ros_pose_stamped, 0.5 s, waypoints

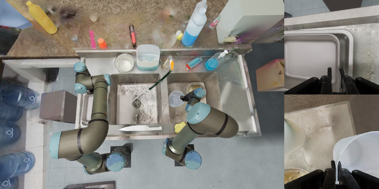R 459 -315 200, 3 11 -99, 25 96 11, 5. L 508 461 386, -26 1 -96, 96 -3 -26, 17. Camera 188 77 1575, 24 -1 -97, -2 -100 0
right_pose: {position: {x: 0.4588, y: -0.3146, z: 0.1998}, orientation: {x: 0.126, y: 0.990, z: 0.056, w: 0.006}}
right_gripper: {position: 0.0050}
left_pose: {position: {x: 0.5076, y: 0.4613, z: 0.3857}, orientation: {x: -0.713, y: -0.688, z: 0.092, w: 0.096}}
left_gripper: {position: 0.0172}

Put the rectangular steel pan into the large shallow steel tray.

right_pose: {position: {x: 0.4679, y: -0.3548, z: 0.3598}, orientation: {x: 0.131, y: 0.990, z: 0.053, w: 0.007}}
right_gripper: {position: 0.0000}
left_pose: {position: {x: 0.4687, y: 0.5122, z: 0.5257}, orientation: {x: -0.566, y: -0.816, z: 0.112, w: 0.014}}
left_gripper: {position: 0.0521}
